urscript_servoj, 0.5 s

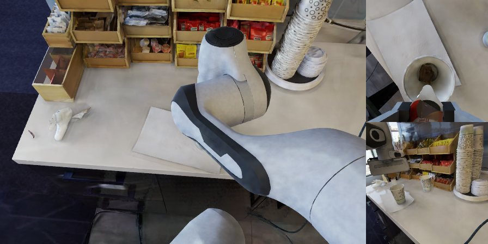R joints -129 43 124 -153 -40 117 17, 367 -37 175, -2 -1 -100, 80 -60 -1, 29. Camera -6 4 804, 49 5 -87, 9 -100 0
servoj([-2.2518, 0.7560, 2.1627, -2.6727, -0.6984, 2.0441, 0.3041])
rq_move(160)

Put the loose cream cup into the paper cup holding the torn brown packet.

servoj([-2.2407, 0.7145, 2.1472, -2.6833, -0.6980, 2.1113, 0.3625])
rq_move(173)
